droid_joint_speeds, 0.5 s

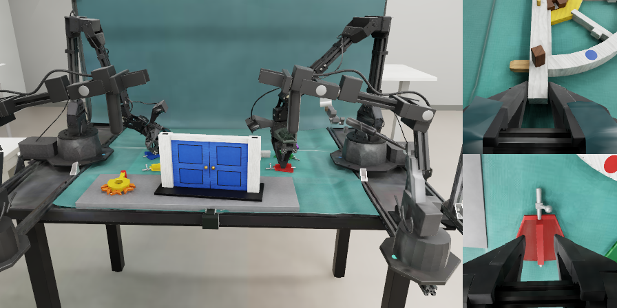R joints 16 -1 43 0 46 7, -73 -199 19, 0 1 -100, 99 14 0, 27. L joints 6 5 71 5 -42 -1, 23 143 13, 3 -83 -56, -100 -4 0, 19. Camera -1175 -92 477, 93 4 -36, 5 -100 0

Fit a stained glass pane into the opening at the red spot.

[0.00, 0.00, 0.00, 0.00, 0.00, 0.00, 0.63, 0.00, 0.00, 0.00, 0.00, 0.00, 0.00, 0.82]
